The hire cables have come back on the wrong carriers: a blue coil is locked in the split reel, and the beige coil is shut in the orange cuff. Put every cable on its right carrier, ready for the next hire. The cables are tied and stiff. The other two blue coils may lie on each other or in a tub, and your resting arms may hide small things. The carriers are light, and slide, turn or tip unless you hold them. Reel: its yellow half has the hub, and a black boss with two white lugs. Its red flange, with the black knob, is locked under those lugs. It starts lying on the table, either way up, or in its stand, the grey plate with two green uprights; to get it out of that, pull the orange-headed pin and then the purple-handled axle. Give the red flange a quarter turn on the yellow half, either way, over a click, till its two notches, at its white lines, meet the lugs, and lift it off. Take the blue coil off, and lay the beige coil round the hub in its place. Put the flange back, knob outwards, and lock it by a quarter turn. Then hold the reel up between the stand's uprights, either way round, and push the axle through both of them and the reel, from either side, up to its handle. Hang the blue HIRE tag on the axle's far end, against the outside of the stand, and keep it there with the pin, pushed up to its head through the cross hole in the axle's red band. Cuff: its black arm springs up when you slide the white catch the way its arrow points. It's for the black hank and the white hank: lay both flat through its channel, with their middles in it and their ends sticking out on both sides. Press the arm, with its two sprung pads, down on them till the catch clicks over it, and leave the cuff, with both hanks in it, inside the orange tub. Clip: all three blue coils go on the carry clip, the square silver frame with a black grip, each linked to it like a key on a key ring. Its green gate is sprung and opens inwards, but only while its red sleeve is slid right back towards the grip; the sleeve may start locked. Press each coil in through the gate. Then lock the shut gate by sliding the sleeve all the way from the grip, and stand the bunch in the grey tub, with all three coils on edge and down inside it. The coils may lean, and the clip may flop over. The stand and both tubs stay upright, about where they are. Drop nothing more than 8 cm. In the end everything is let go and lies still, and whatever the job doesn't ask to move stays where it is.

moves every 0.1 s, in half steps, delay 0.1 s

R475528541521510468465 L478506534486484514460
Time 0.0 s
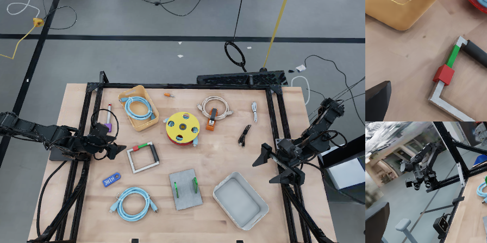C565 R562694292410494457460552575080 L432738335568567529567459439081

R475528541521510468465 L468506546478476521460
R465546559529516451477 L455506559469470529462
R474530538521512468495 L461506551473474524481
R464540561529516454500 L449506572463462530492
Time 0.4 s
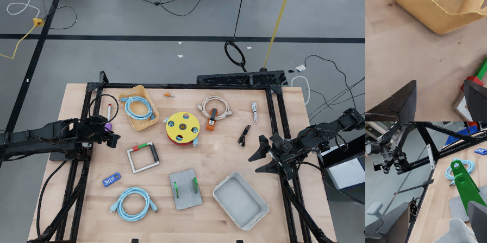C565 R556701302409526467482546587046 L425739346550582527584462460032

R474532538521510468500 L463504552472474521500
R465540562529516454500 L451502574466462526500
R453556580539522436500 L433510590453452539500
R443562606550528425500 L417510613445440549500
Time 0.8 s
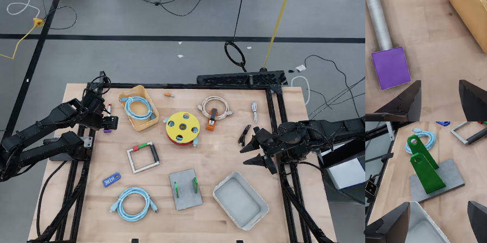C565 R549710315422561487506528596046 L414740361524596514597476495031

R444568604550526422500 L450506565466468529500
R444568604550528422500 L485502522488488511500
R446566605550528422500
R446564603553528422500
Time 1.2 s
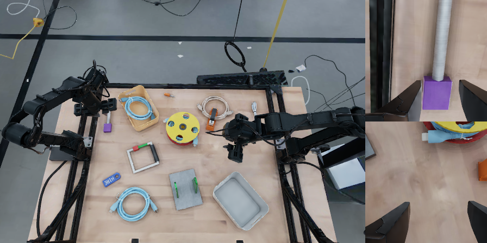C565 R537723335466591525527484595046 L408742369509600501599491513031

R447562604551528421500
R448558602551528421500
R471534561530518453500
R491512521510506485500
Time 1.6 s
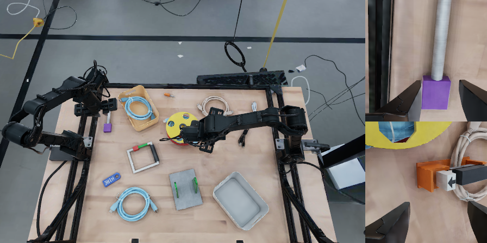C565 R528734352513583553525445580046 L408742369509600501599491513031

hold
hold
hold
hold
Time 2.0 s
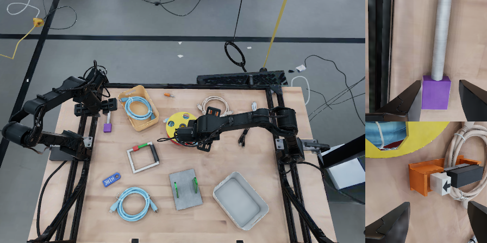C565 R528735353517582554524443579046 L408742369509600501599491513031

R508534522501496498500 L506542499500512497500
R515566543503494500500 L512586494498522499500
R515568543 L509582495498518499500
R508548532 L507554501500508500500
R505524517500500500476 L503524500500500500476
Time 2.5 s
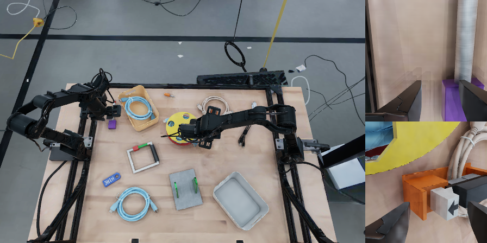C565 R530745360516582556522442579046 L409753369510599500599490503031

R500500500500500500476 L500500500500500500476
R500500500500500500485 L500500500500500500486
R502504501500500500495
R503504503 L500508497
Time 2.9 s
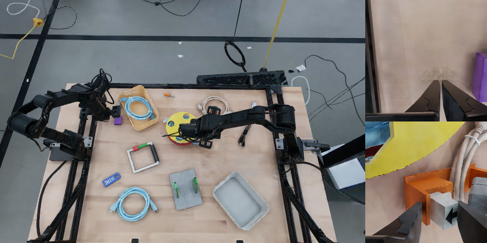C565 R530746361515582556522442579027 L409754368510600498599490503003

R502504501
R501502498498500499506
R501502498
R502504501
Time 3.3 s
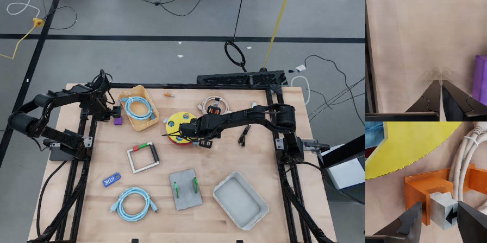C565 R530746361515582556522442579027 L409755368510600498599490503003

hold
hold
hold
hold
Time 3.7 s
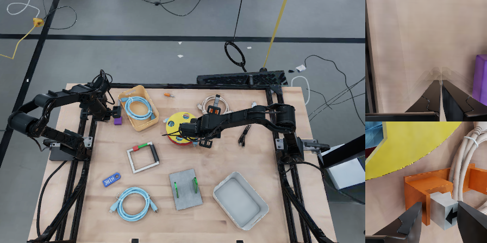C565 R530746361515582556522442579027 L409755368510600498599490503003

R501502498500500500518 L500474500500500500540
R501502498500500500518 L499448502500500500540
R500502500500500500512 L546436488519498492530
L591436473541498484510
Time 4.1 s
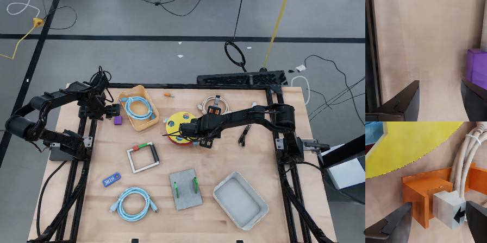C565 R531747361516582555522442579044 L411747368511599502599489502042

R491448467 L567464477530498488500
R483400432 L519488492509498495500
R455410438479530516517
R432452466459558531517
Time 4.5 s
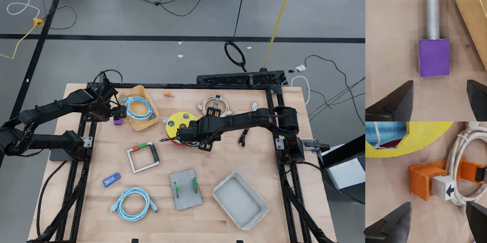C565 R528736354516583554524444579047 L420742365516597516599484502044

R417474479449572541511
R418474478450570540500
R415472475450568540500
R415472478450570540500
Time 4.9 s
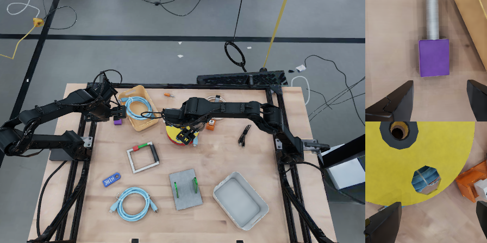C565 R510729348507599513575486564060 L420742365516597516599484502044

R449482487470542525500
R484494495490514510500
hold
hold
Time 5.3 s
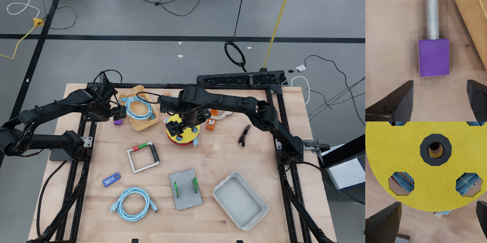C565 R503727346498600499587502550060 L420742365516597516599484502044

hold
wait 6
R496540499501504498500 L505540507502498501500
R493582502501508496500 L510580513500496503500
R494578501501506496500 L510574513
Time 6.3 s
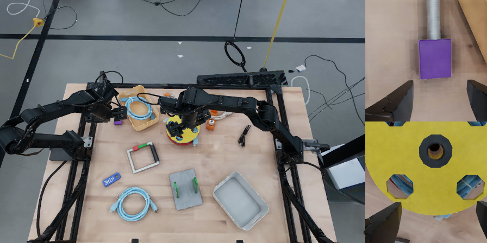C565 R503735346498600500588501547060 L421750366515598516599484503044

R497552500 L507548511
R499520502502500501476 L503522505501500498473
R500508500500500500476 L502508501500500500473
R500500500500500500484 L500500500500498500482
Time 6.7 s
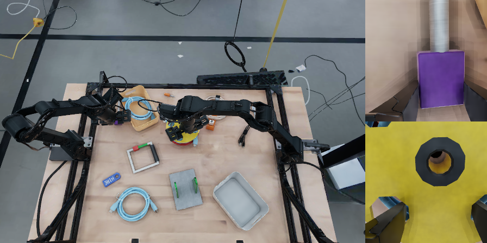C565 R503741346499600501588500547049 L422756367515597517599484504035

R500500500500500500488 L500500500500498500482
R500502500500500500488 L500500500500500500482
R500500500500500500488
hold
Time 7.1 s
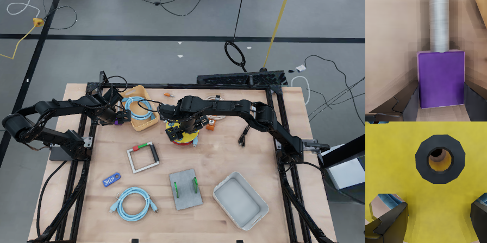C565 R503741346499600501588500547049 L422756367515597517599484504035

hold
R500460500 L493478497
R502420501 L485458490
R502436501 L485428490
R500476500 L483414489
L489396494
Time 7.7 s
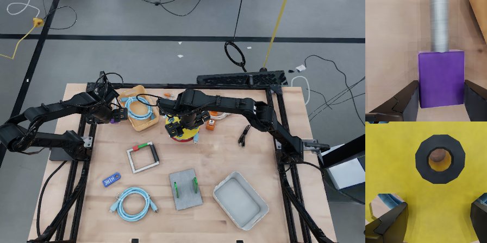C565 R503731346500600500589500546049 L419743366515597517599484505035

L494390498
L500432500
L500476500
L500500500
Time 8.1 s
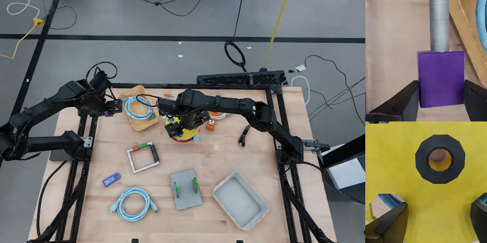C565 R503732346500600500589500546049 L418729365515597517599484505035

hold
R505494494486514514490
R512490489473530527490
R516490487464540532490
R514488486464540532490
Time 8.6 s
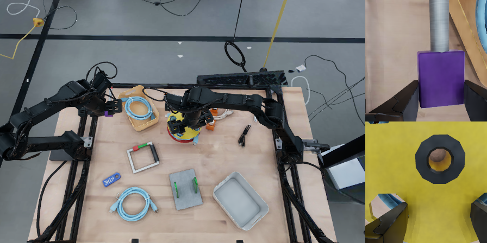C565 R505730345484598488594519530049 L418729365515597517599484505035

R514486486465538534490 L538468523497484500490
R514486486465536534490 L575432547496470502490
R514488488464538532490 L606436560496458502490
R514486488464538532490 L613460558494456501490
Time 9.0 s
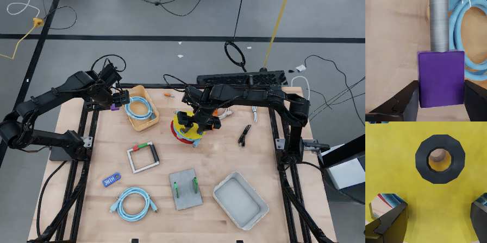C565 R507727343461588475591541501049 L428722371512598517597485518035

R514486488466538532490 L625488549496458502490
R516486487466538532490 L629502544499456502490
R514484488465538534490 L631522531500460500490
R516484490464538535490 L629534522500460500490
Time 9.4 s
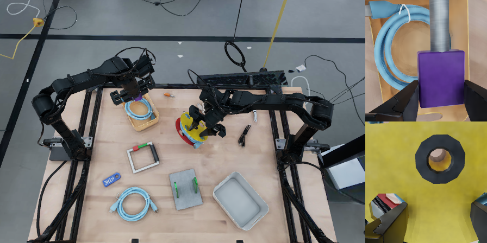C565 R510725340435570471576556466049 L453720381505598517588487546035

R516484490465538534490 L625550511503460500490
R516484490464538532490 L622560501503462500490
R516484490464536532490 L612576492504464498490
R518484491464538532490 L604586486504466498490
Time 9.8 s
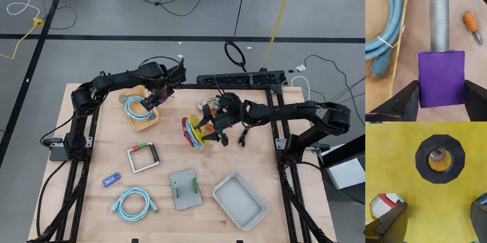C565 R513722339414547478548558435049 L478731383500598520573487567035

R518484491465538534490 L578600483504474498490
R516484493465538534490 L560602486504480498490
R518484494465540534490 L529580493503490500490
R519484495464540532490 L511552499
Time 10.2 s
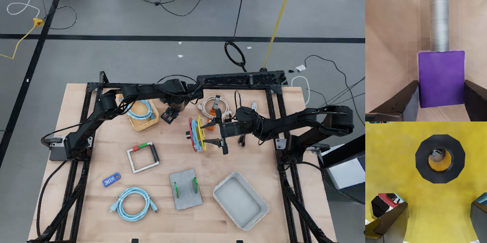C565 R516719337403522495515548414049 L492750380497597522561484578035

R521484494464538532490 L500522500
R521484494464538532490 L499508502
R513490497479524519490 L498500499500500500514
R504496501494510508490 L498500499499500502512
